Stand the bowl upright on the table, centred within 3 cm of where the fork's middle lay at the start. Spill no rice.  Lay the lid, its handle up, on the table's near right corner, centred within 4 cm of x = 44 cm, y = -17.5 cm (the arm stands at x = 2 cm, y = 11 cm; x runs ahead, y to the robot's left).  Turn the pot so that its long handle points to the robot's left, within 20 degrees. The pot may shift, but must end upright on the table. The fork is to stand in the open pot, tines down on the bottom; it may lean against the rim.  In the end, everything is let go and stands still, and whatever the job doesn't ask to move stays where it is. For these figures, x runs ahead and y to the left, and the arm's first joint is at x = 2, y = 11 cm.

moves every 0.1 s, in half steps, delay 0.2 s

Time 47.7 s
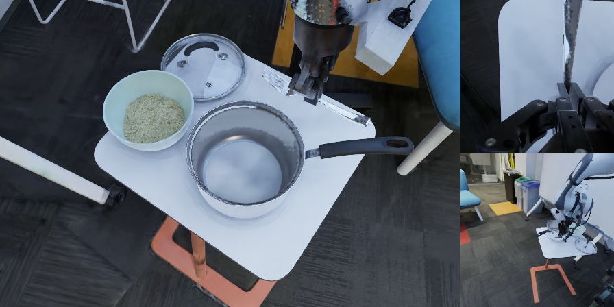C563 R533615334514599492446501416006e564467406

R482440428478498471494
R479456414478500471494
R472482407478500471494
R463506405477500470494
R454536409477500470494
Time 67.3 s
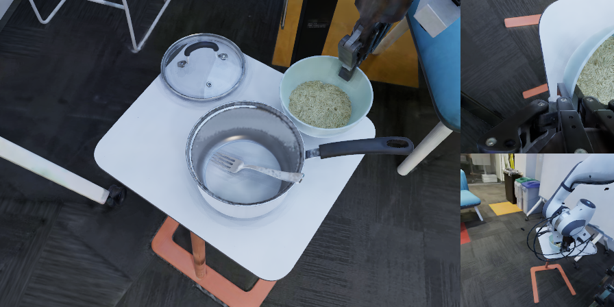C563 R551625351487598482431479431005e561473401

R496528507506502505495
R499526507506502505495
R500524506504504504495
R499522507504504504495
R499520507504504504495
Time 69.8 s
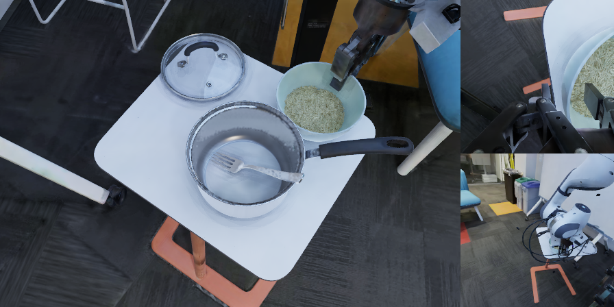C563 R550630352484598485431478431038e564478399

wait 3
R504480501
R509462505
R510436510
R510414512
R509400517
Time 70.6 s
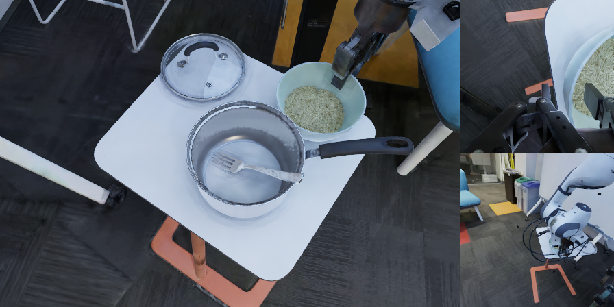C563 R551628352486598485431479431038e562475400

R508394518
R506394522
R505396524
R502426521
R499454516e503470523
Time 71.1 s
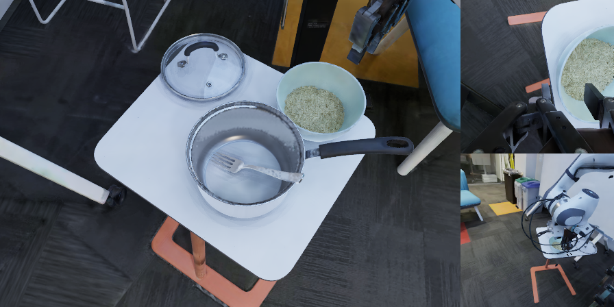C563 R554611354486598484430479431038e558465406

R496478513e509486511
R496492513
R493498507
R495498506
R494496503
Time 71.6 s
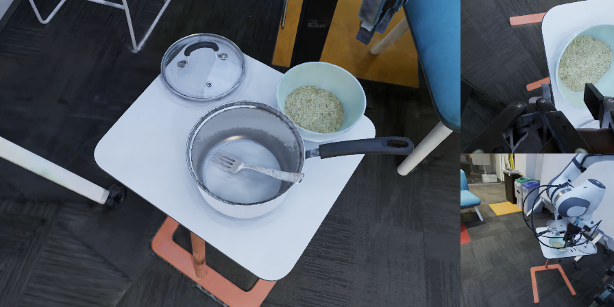C563 R555605356487598484431480431038e557460409

R497496500
R500496497
R500496494
R500496494
R498498493
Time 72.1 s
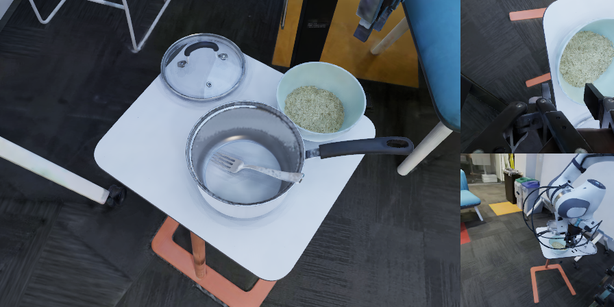C563 R554605357485598486431479430038e558460409

R497500494
hold
hold
hold
hold
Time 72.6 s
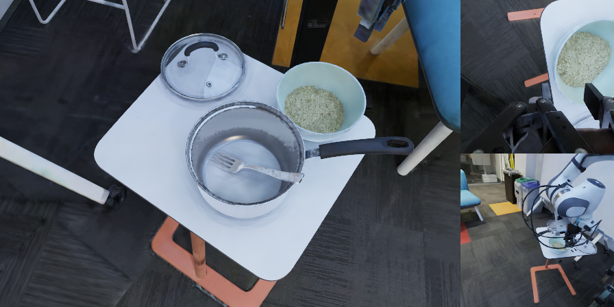C563 R554605356484598485431478431038e558460410

hold
hold
hold
hold
hold
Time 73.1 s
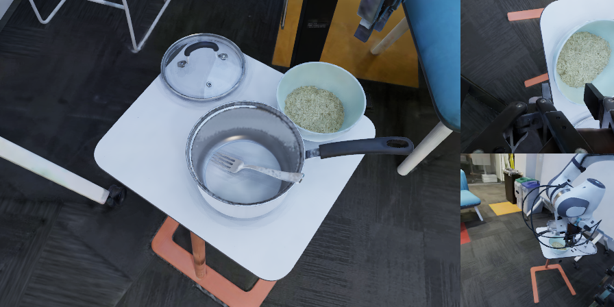C563 R554605356484598485431478431038e558460410

hold
hold
hold
hold
hold
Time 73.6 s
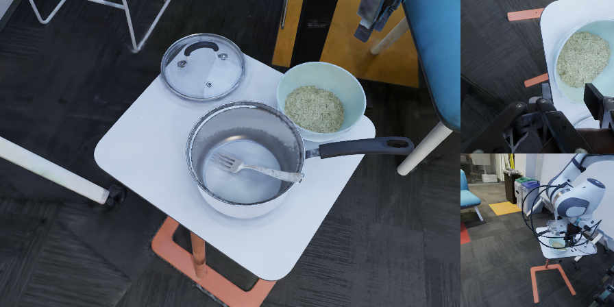C563 R554605356484598485431478431038e558460410

done
